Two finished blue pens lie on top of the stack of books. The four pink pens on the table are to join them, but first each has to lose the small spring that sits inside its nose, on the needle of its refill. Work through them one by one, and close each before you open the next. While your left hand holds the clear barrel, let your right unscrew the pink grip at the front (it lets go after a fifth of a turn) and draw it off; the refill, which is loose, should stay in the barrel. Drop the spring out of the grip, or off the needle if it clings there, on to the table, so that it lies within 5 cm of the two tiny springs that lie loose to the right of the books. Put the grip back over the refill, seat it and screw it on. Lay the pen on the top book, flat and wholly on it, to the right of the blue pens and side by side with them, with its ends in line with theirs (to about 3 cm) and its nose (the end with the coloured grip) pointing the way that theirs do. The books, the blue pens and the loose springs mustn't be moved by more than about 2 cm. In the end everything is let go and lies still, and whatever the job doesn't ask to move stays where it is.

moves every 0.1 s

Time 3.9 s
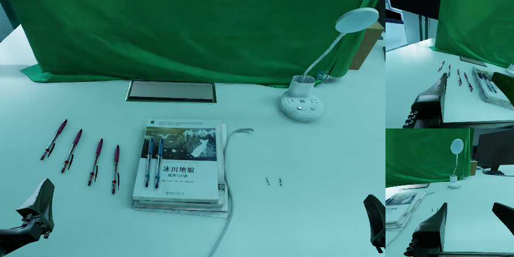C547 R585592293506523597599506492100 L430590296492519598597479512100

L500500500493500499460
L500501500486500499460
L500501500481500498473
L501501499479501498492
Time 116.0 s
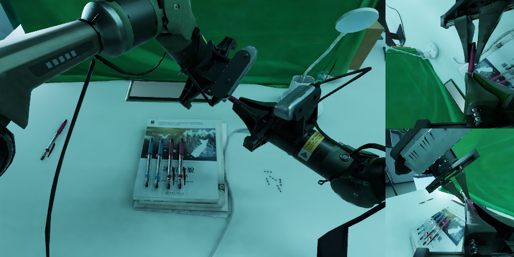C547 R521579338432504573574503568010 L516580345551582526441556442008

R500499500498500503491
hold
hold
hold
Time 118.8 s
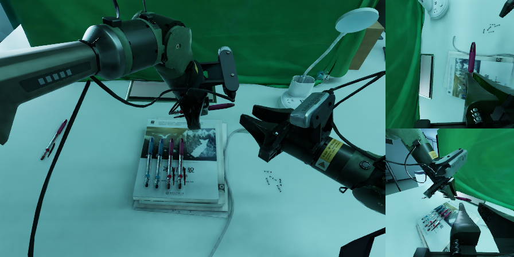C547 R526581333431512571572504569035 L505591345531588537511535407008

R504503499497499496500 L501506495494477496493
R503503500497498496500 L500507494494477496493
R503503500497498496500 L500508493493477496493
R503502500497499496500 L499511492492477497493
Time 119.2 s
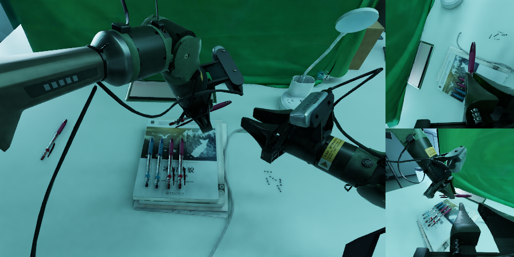C547 R527583333430517569571504571035 L504592343525589538538527412008

R504502500497499496500 L499512492492477497493
R504502501498499496500 L499513491492478497493
R504503501498499496500 L499514491492478498493
R503503500498499496500 L499514491491478498493
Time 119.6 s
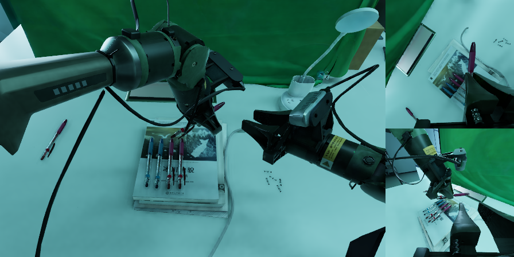C547 R527584332429521567569503572035 L503596341518592536561518423008

R504503500497499496500 L499514491491477498493
R504502501497499496500 L500512492492477497493
R504502501497500496500 L500510493493478497493
R504503501498500496500 L501509493493478497493
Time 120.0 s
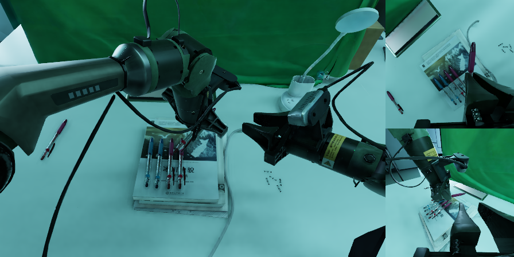C547 R527586332429526565568503573035 L502600338511595531580510440008

R505503501498500496500 L501509493493478497493
R505502501498499496500 L501509493492478497493
R505502501497499495500 L501510493492478497493
R505502501497499495500 L501510492492478497493
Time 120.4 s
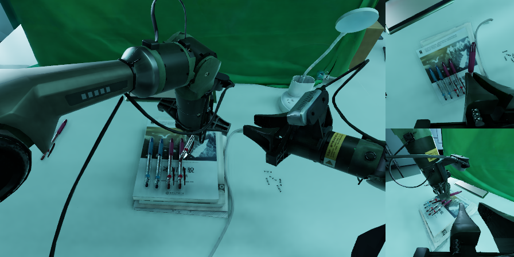C547 R528587332429531563567502575035 L501603337506597525593504462008

R505503501497500495500 L501511492492477497493
R505503501498500496500 L501511492492477497493
R505503501498500496500 L501518492492477497493
R505502502498500496500 L500525492492478498493
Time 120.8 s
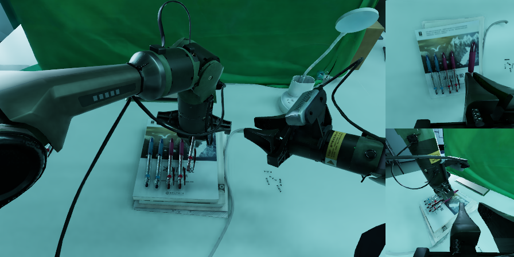C547 R529589332429535561565502576035 L501607334503598519599499487008

R505502502498500496500 L500529495495485500493
R505501502499501497500 L500530497497492501493
R505500502 L501526499499497501493
R505499503499501498500 L503521501
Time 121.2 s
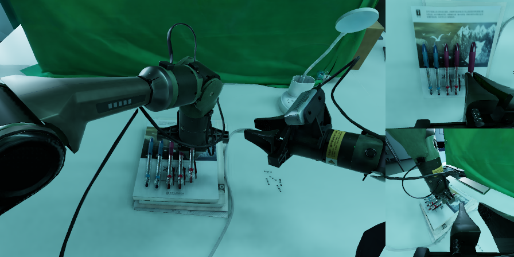C547 R529590332429538559565502576035 L500615332500599514600500498008

R504499502 L503517502
R504499502 L502514502501500501493
R504499502 L502512502
R504499502 L501512502
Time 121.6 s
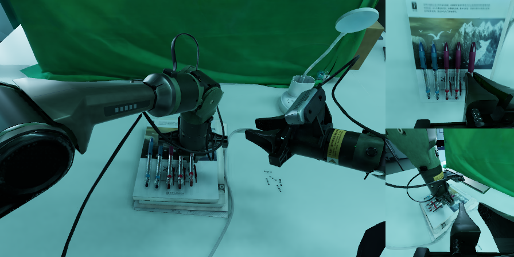C547 R530590332430539559565501576035 L500619332499599513600501499008

R502499502 L502512501
R501500501500500499500 L502512501
L502509501
L502506502
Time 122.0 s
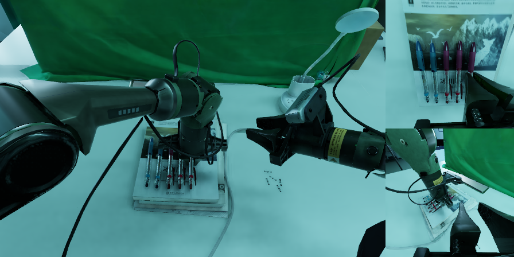C547 R530590332430540560565501576035 L500621332499599513600501499008

L502504502
L502504502
L502503502
L502503502
L502503501
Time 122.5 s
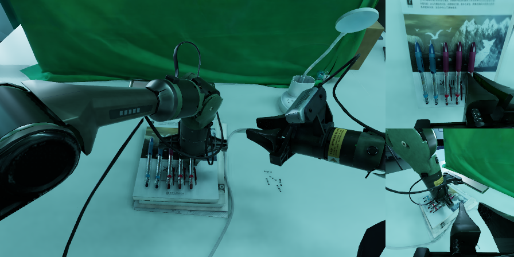C547 R530590332430540560565501576035 L500622333499599514600501499008

L501502500
hold
hold
hold
L501500499500500501514
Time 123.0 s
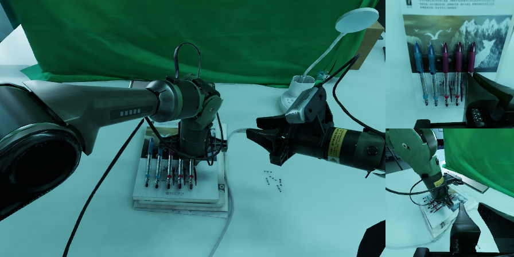C547 R530590332430540560565501576035 L500622333499599515600501499009

L501500499500500501508
L501500499500500500505
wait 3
L500488500
L500477500
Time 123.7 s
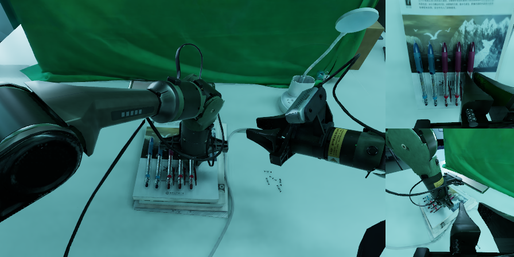C547 R530590332430540560565501576035 L501622333498599515600502499017

L496468501
L491463501
L478472505
L465483508
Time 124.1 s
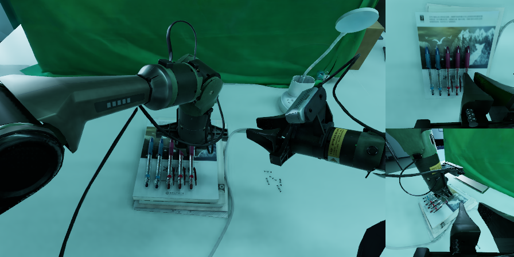C547 R530590332430540560565501576035 L498613334499599516600501498017

L466491508499501500500
L462496508
L460497508
L458498510
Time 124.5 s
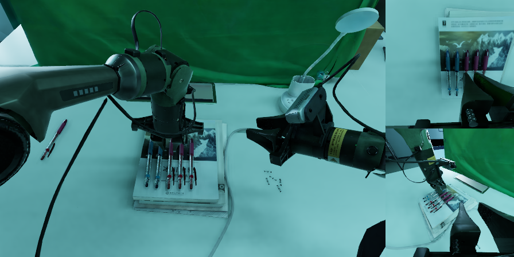C547 R530590332430540560565501576035 L485612336497599514600503498017

L457497512500501499540
L457497513501502499540
L457497513501502499526
L458498512501502498507
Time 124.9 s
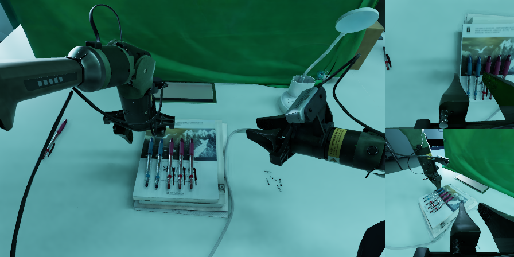C547 R530590332430540560565501576035 L470612341497599513600503497055

L458498512
L457498512
L457498512
L457498512501502499500
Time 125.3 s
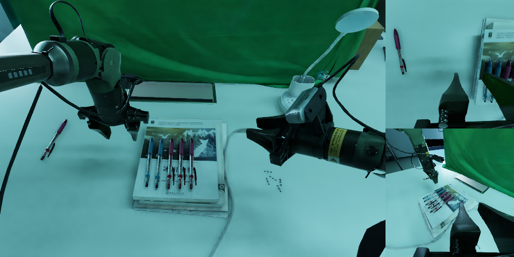C547 R530590332430540560565501576035 L456613344499599512600502496056

L458499512
L458501512
L458504513
L458506514501502499500
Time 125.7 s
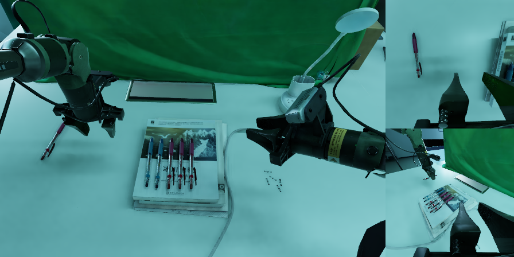C547 R530590332430540560565501576035 L442614347499599512600501495056

L459509515
L459510515
L459511515
L459511515
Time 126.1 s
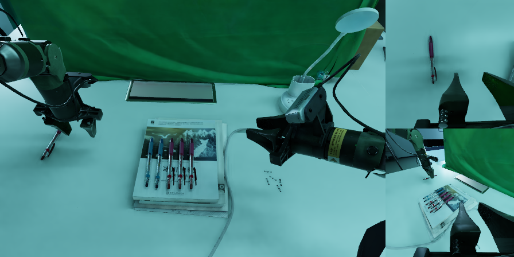C547 R530590332430540560565501576035 L429619351500599511600501494056

L459512515502502499500
L461511514
L472507511
L477505509
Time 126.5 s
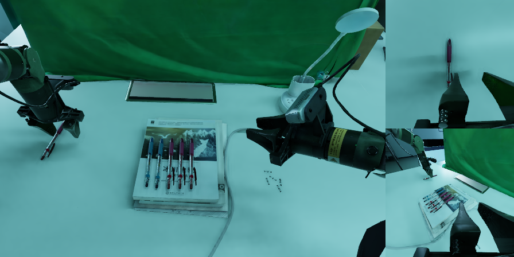C547 R530590332430540560565501576035 L417623354501599511600500493056

L479504509
L481504509
L482503508
L484502507
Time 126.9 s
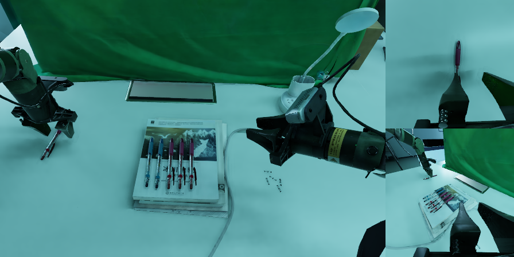C547 R530590332430540560565501576035 L412625355501599511600500492056

L487501507
L489500506
L490500505
L490500505501501500500
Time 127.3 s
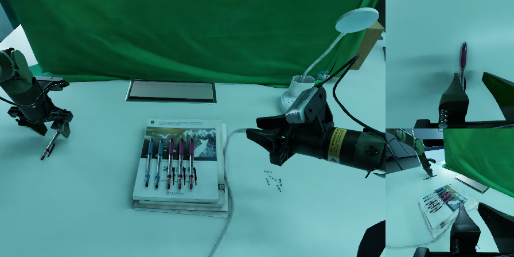C547 R530590332430540560565501576035 L409626356501599512600500492056

L490500505
L492500504
L495499502
L497498501
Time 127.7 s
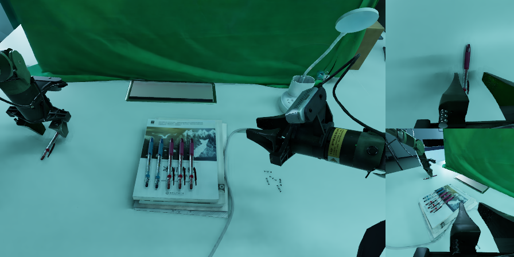C547 R530590332430540560565501576035 L407627357501599512600500491056

L497498501
L497497501
L497497501
L498498501
hold
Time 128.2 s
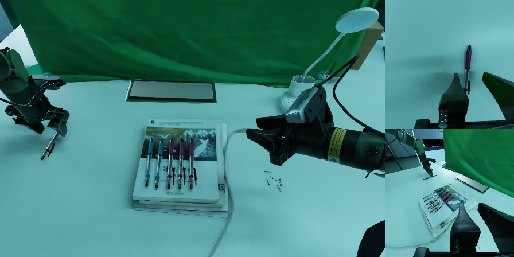C547 R530590332430540560565501576035 L407626358501599513600500491056

hold
hold
hold
L500505498500500499468
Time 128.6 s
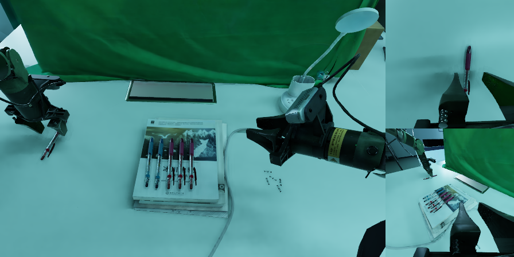C547 R530590332430540560565501576035 L407626358501599513600500491049

L500509497500501500468
L500512497500501500481
L500513497
L499512498
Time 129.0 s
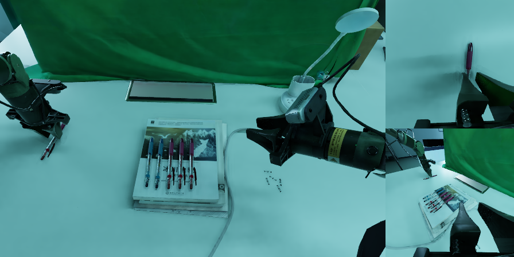C547 R530590332430540560565501576035 L407629357502599512599499490025

L499511499500501500500
L499511499
L499510499
L500506499
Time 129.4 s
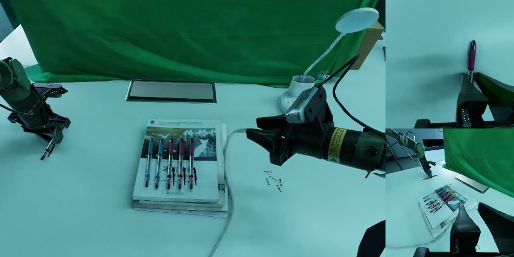C547 R530590332430540560565501576035 L406631356502599511599499489025

L500504500
L500503500
L500502500
L500502500
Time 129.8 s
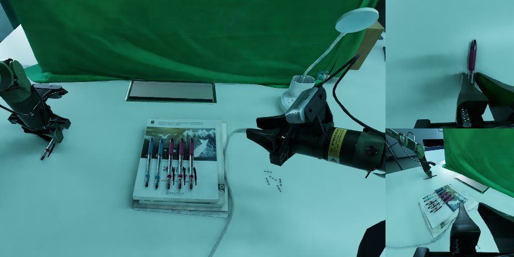C547 R530590332430540560565501576035 L406632356502599511599499489025

hold
hold
hold
L500501501501501500476
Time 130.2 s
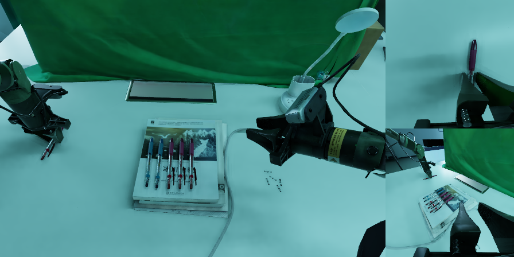C547 R530590332430540560565501576035 L406632356502599512599499489018

L500501501501501500476
L501501499500500500490
L501501499499500500493
L501501499499500500493
L500501499499500500493
L499483497501506502493
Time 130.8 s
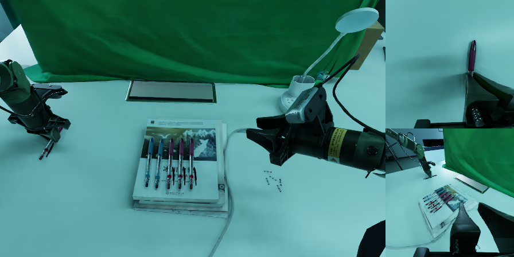C547 R530590332430540560565501576035 L406632356502599513599500488008

L499466495502512503493
L502450494504519504493
L504440494506523505493
L514446494507525504493
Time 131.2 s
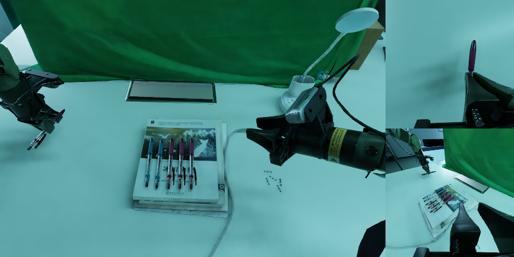C547 R530590332430540560565501576035 L407619355501598518595504469008

L523455494507525503493
L534469494506524500493
L544480494505523498493
L537487495504517498493
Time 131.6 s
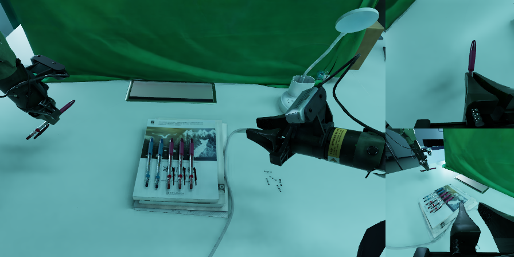C547 R530590332430540560565501576035 L416610353507597523584507447008

L538490496505517498493
L540489498506518497493
L535489500506516498493
L537489501507517498493
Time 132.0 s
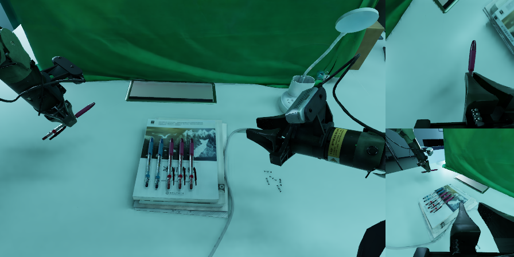C547 R530590332430540560565501576035 L428609351514596524574506433008

L541489500508518497493
L536489500507516498493
L538489500507516497493
L541488500508517497493
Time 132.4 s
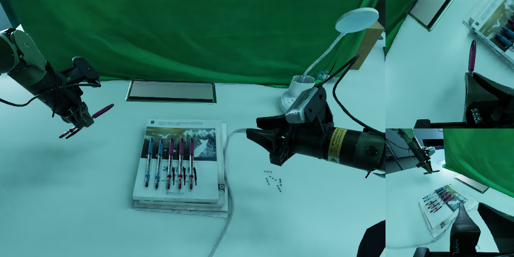C547 R530590332430540560565501576035 L439607350522594526561508421008

L536489500507515498493
L538489499507517498493
L540488499507518497493
L536489499507516497493
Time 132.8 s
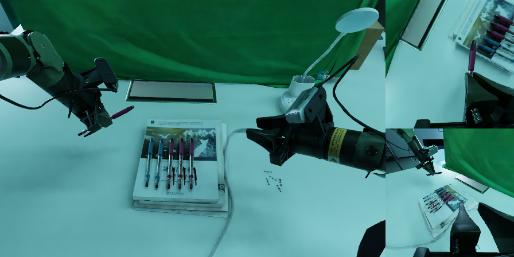C547 R530590332430540560565501576035 L451606349530592526546511412008

L538489498507516497493
L541489498507517497493
L536489499507515497493
L538489498507516497493
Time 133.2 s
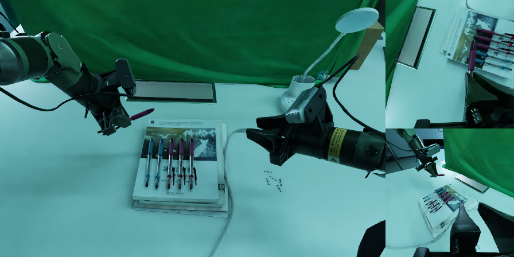C547 R530590332430540560565501576035 L462605348537589525530514406008

L541489498507518497493
L537490499506516497493
L539490499507516497493
L542490499507517496493
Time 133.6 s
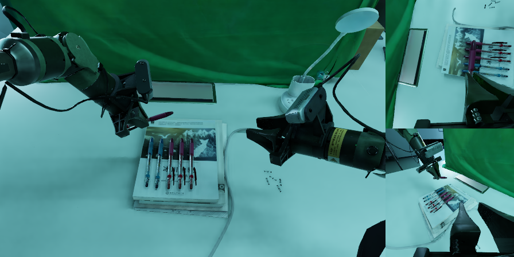C547 R530590332430540560565501576035 L474603347544587523513519403008

L537490500506516497493
L539490500506516497493
L542490499506518497493
L538491497505516497493
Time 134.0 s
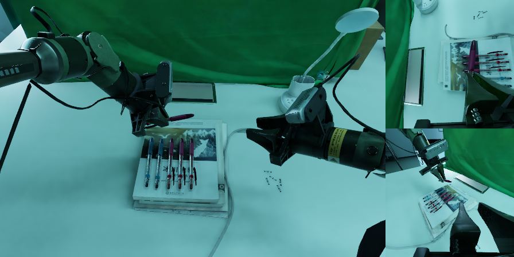C547 R530590332430540560565501576035 L486602347550584520496525403008

L540490496505517496493
L542490494505518496493
L538491494505517497493
L539491493505517497493
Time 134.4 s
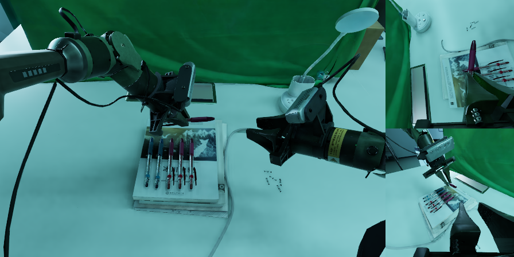C547 R530590332430540560565501576035 L497601346556581515481531407008

L538491494504517497493
L537490494504516497493
L526492494502512497493
L522492494502510498493
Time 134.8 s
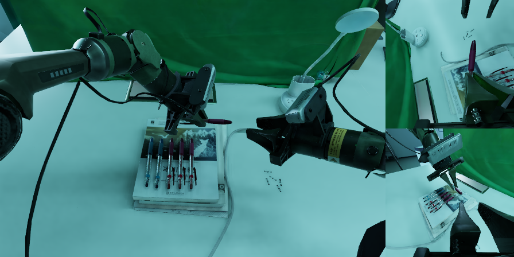C547 R530590332430540560565501576035 L507600345560580510468535412008

L520492495502509498493
L520492495502509498493
L518493494501509498493
L516493494501508498493
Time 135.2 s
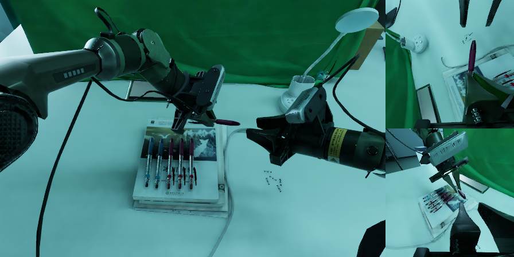C547 R530590332430540560565501576035 L511600345561579507462537415008

L515493495501507498493
L514493495501506498493
L514493495501506498493
L513493495501506499493
